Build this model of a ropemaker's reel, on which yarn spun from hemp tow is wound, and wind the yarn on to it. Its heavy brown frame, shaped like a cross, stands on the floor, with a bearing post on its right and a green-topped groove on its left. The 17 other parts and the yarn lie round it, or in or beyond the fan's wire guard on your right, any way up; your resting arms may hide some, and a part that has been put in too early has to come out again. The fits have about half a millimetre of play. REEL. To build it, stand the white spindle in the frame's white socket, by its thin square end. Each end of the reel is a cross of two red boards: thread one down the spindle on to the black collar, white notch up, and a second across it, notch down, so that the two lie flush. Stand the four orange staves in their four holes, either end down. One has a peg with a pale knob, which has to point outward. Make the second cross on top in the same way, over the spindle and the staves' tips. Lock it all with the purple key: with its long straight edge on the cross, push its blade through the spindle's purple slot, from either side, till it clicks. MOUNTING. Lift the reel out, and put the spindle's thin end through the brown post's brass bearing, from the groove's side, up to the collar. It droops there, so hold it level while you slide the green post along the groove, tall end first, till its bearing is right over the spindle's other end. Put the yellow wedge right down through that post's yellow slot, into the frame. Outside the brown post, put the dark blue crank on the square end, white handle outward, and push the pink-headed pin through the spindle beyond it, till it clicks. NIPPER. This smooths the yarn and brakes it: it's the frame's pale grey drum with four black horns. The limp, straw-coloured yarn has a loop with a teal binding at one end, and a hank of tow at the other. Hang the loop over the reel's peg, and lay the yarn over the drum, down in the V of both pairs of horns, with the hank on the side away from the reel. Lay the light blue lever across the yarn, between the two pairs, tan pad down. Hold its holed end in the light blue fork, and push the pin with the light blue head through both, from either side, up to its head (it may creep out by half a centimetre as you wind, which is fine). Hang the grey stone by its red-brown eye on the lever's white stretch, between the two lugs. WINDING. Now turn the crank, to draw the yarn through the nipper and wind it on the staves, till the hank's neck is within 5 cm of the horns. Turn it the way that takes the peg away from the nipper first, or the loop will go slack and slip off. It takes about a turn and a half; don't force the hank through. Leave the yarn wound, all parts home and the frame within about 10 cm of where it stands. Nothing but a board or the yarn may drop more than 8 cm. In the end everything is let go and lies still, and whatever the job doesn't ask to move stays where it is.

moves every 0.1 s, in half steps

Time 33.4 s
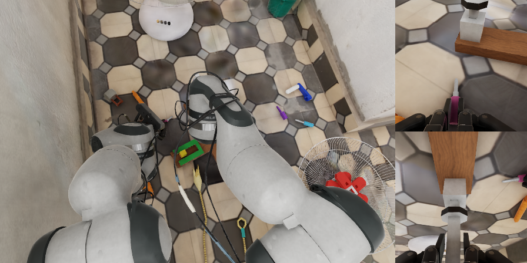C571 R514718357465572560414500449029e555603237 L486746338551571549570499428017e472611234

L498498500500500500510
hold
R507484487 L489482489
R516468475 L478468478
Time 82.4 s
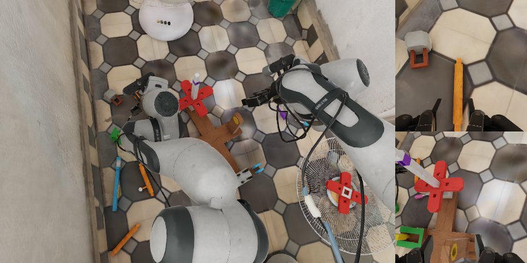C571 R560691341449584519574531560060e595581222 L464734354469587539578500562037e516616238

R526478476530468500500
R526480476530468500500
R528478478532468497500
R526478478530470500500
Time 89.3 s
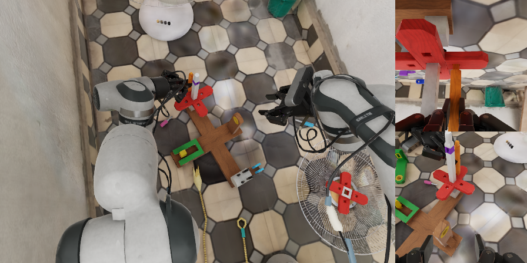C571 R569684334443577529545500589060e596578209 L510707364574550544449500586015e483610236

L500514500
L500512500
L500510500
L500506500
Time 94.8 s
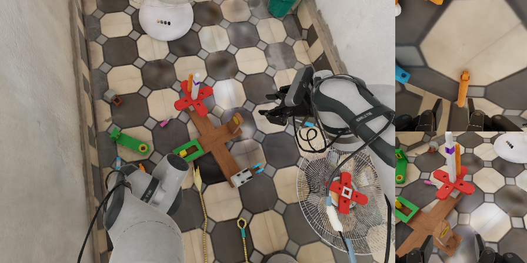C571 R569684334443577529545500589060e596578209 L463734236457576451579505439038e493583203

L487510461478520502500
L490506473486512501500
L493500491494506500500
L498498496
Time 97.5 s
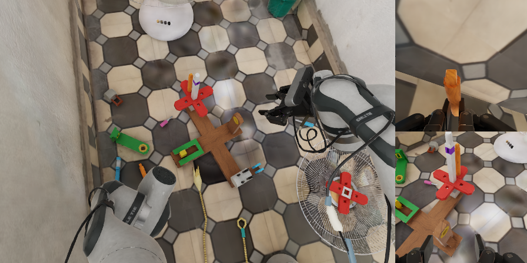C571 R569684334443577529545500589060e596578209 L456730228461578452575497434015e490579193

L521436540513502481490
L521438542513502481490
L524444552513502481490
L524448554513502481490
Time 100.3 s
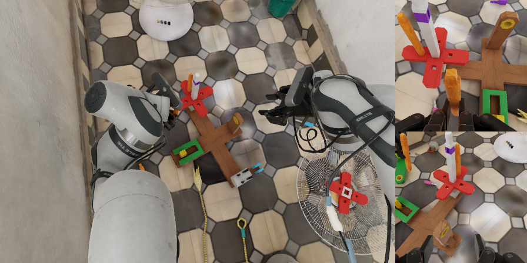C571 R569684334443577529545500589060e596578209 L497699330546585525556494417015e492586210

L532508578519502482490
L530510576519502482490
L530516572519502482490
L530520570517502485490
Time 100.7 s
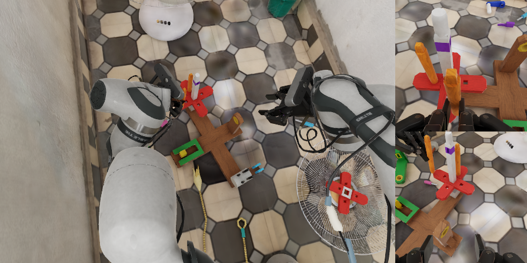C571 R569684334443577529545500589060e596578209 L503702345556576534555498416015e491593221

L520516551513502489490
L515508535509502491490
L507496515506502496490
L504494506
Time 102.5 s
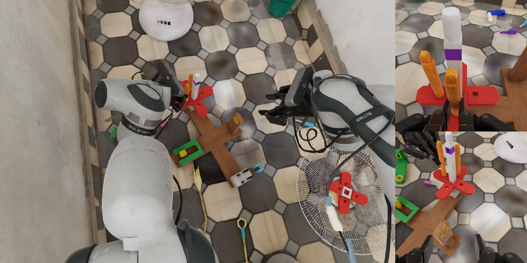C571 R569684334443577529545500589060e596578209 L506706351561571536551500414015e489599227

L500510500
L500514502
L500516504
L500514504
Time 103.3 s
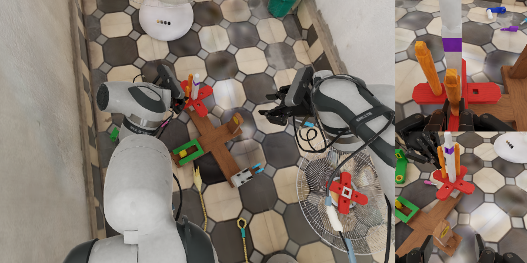C571 R569684334443577529545500589060e596578209 L506710351561571536551500414015e489600229

L498504502
L498504502
L498504502
L498504502
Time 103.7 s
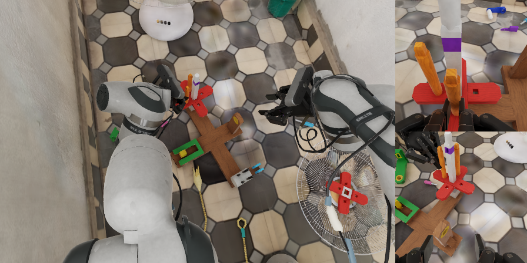C571 R569684334443577529545500589060e596578209 L506710351561571536551500414015e489600229

L500504502
L500504502
L500504502
L500504502
L500504500500500500514
L500504500500500500510
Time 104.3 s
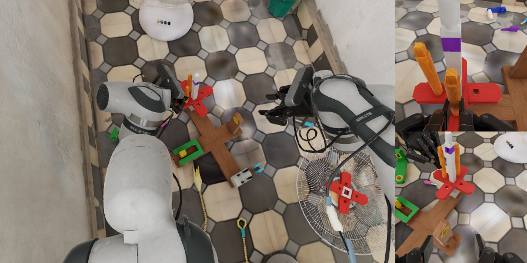C571 R569684334443577529545500589060e596578209 L506710351561571536551500414018e489600229

L500504500500500500510
L500498500
R521500492498502500478 L487478493
R543500486498506500478 L472466482
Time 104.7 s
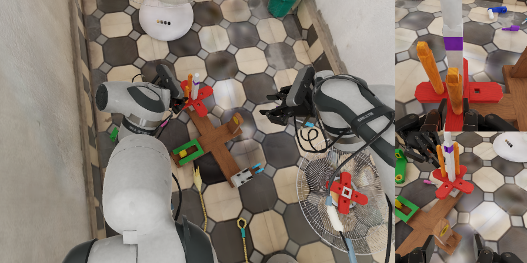C571 R572684333443577529547501588052e596577209 L505709350561571537551500414025e489599227

R568500476498508498481 L459452465498498500500
R574500472500510498491 L458450455496496502500
R576502470498510496500 L465454441494492504500
R576504472498510498500 L470462430493490507500
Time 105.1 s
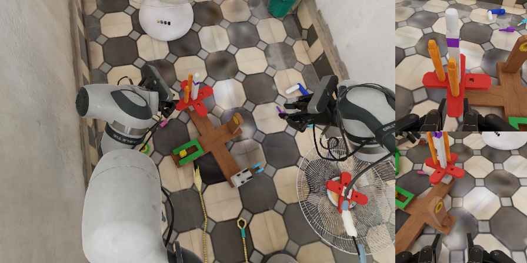C571 R587684328447578533553501585038e598577203 L496699341558573538555499417025e488591217

R574504472498510498500 L470464424493488509535
R576504474500512498500 L472464426493486509535
R576502472500510496500 L472464428495486506532
R576502472500510498500 L470466428495486506523
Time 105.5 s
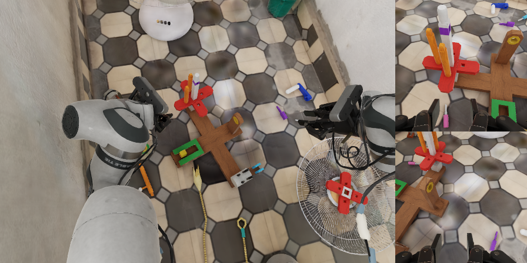C571 R604684323451579536560501580038e599576199 L490691327550577540563499423050e489582202

R576504472498510498500 L470466430495486506514
R578506472500510498500 L472464432493486509505
R574506474500510498500 L482474447495490506500
R574506474500512498500 L487484463496494504500
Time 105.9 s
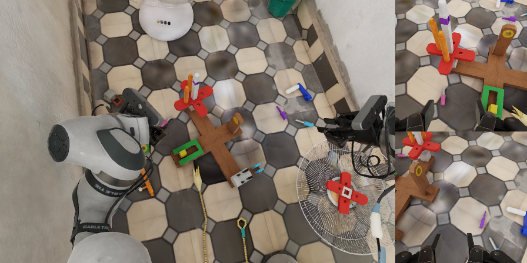C571 R620685317455580540567500574038e601576197 L485684315543580541570500428059e490578188

R576506474498512498500 L493498485
R576506474500510498500 L496500494
R574506474500510500500
R576508476500510500500
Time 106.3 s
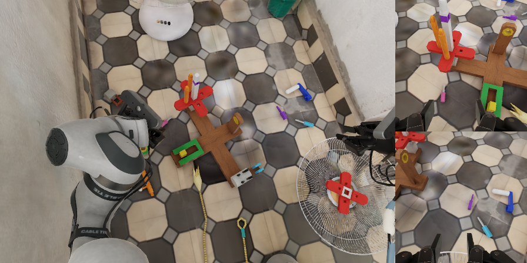C571 R637686312460580544573500568038e602576197 L484684314542581541570500429059e490578186

R576510476500510498500
R576510478500510498500
R576510476500510500500
R578510478500510500500
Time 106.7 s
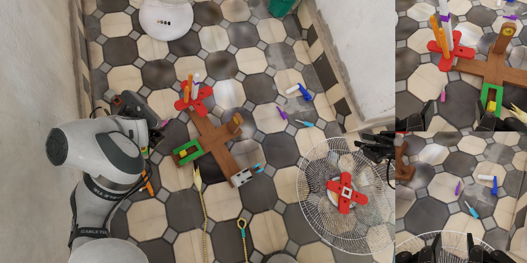C571 R653688306464581547579500562038e605577198 L484684314542581541570500429059e490578186

R578512478500510500500
R576510478502510500500
R576512478502512500500
R576512478502512500500
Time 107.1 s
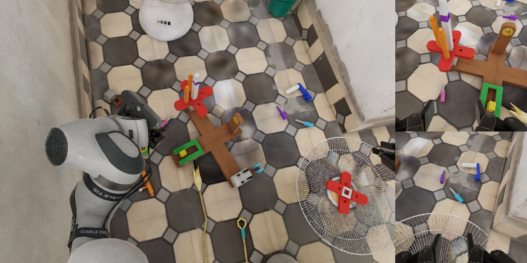C571 R669690301468581550584499555038e609577202 L484684314542581541570500429059e490578186

R575514480502510500500
R577514480502510500500
R578514478502510500500
R577514480502510500500
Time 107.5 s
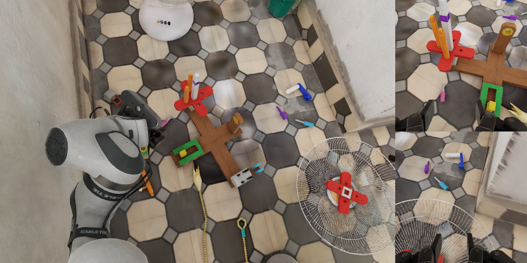C571 R686693295473580553588498548038e614579207 L484684314542581541570500429059e490578186

R577516482502512502500
R577518480502512502500
R576520478504510500500
R577518480504510500500
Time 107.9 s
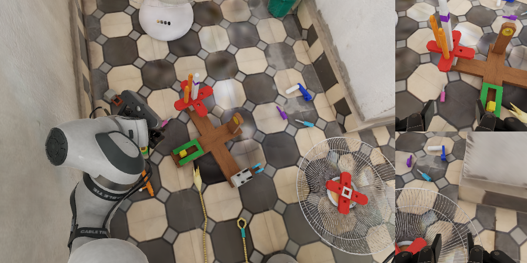C571 R702697290477579556592498540038e621582213 L484684314542581541570500429059e490578186

R577520480504510502500
R577522480502510502500
R577522480502510500500
R577522480504510500500
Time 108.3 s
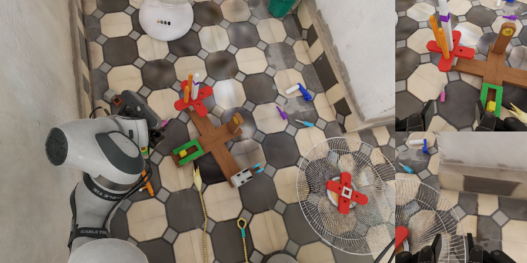C571 R717701285482579559595498532038e630588219 L484684314542581541570500429059e490578186

R575524482504510502500
R577528480504510502500
R575530482504510502500
R575530482504512502500
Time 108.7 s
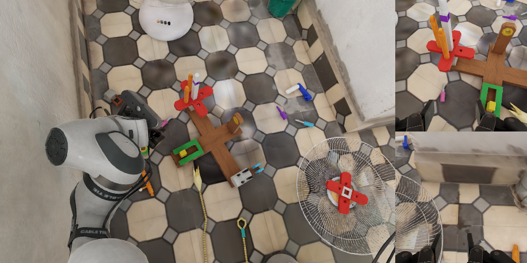C571 R733707280486577562597499524038e639595223 L484684314542581541570500429059e490578186

R575534480504510502500
R573536482506510500500
R571538484506510502500
R571540482504512502500
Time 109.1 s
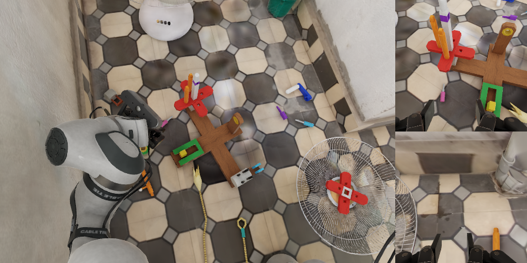C571 R748714275490575565599499516038e650604225 L484684314542581541570500429059e490578186

R569544484504510502500
R567548485506510502500
R563554485506510502500
R563556485506510502500
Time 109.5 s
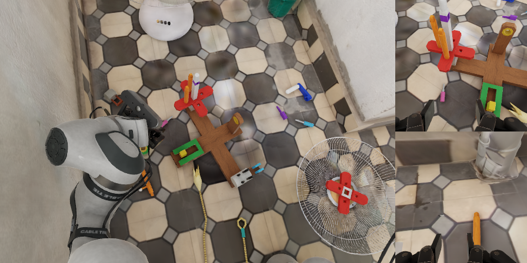C571 R761725271494573568600500509038e660616224 L484684314542581541570500429059e490578186

R553556490504510502500
R549560490504510502500
R536546493504508500500
R526532498504506500500
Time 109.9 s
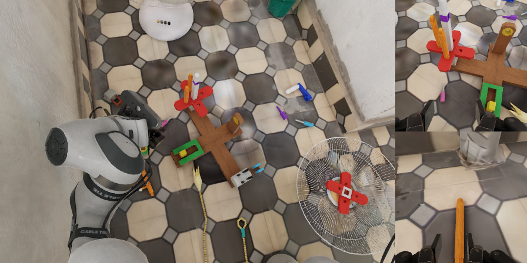C571 R769735269497571570600501503038e666627223 L484684314542581541570500429059e490578186

R512512501
R506504504
hold
hold
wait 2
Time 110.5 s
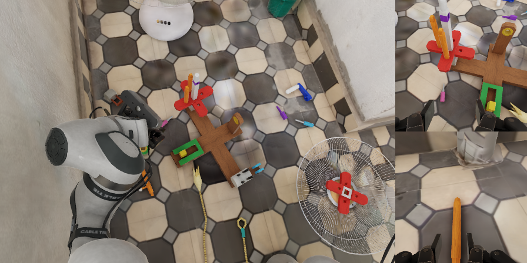C571 R770736269498571571600501502038e667628222 L484684314542581541570500429059e490578186

hold
hold
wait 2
R499516516
R501530532
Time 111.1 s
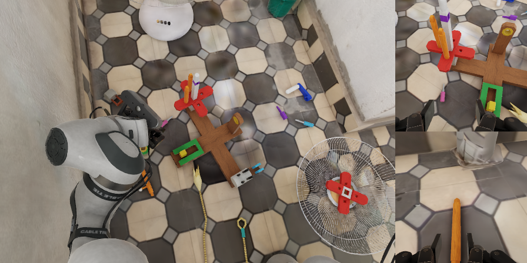C571 R770738271498570571600501502038e667629223 L484684314542581541570500429059e490578186

R500546544
R502548546498502500500
R501534536
R502522526
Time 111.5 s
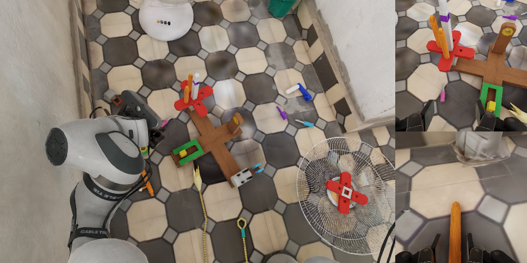C571 R770747280499571570600501501038e668636226 L484684314542581541570500429059e490578186

R501508510
hold
R500500500500500500461
R500498500500500500461
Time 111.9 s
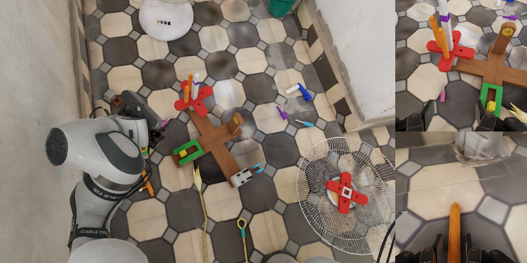C571 R770747280499571570600501501030e669637226 L484684314542581541570500429059e490578186

R500500500500500500465
R500500500498500500474
R500500500498500500483
R500500500500500500484
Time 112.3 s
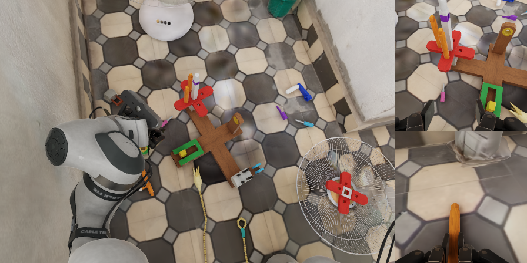C571 R770747280499571570600501501015e668637226 L484684314542581541570500429059e490578186

R500500500500500500484
R498474498
R494448500500500502490
R476422504497504508490
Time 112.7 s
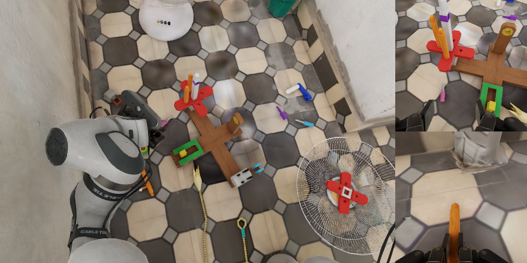C571 R770740281499571570600502500015e667632226 L484684314542581541570500429059e490578186

R460420507495506514490
R443428515493508517490
R439432515491508519490
R431436514491510519490
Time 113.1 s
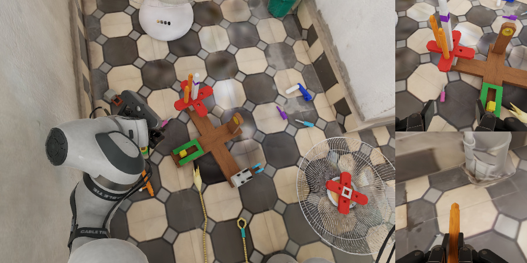C571 R759725284494574567599514493015e658617228 L484684314542581541570500429059e490578186

R429438514491510519490
R423446514493510517490
R423450516491510517490
R419454519491510517490
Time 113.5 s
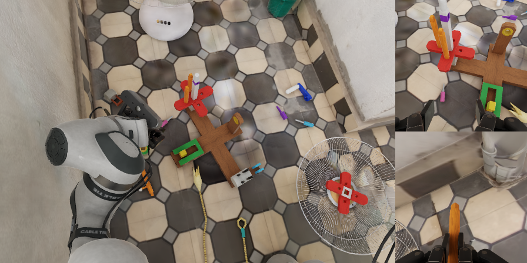C571 R743713288489576564595527485015e647604228 L484684314542581541570500429059e490578186

R419456519491510517490
R417460517491510517490
R417464517491510517490
R415466519491512515490
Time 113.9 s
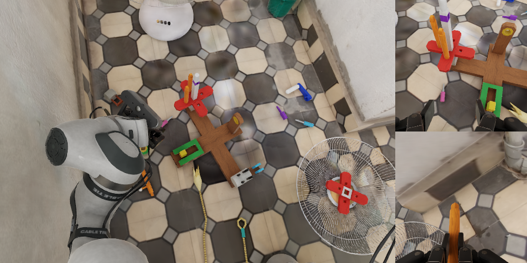C571 R727704293483577561589538476015e636594225 L484684314542581541570500429059e490578186

R413468519491512515490
R411470519489510515490
R413470519489510517490
R413474521489512517490
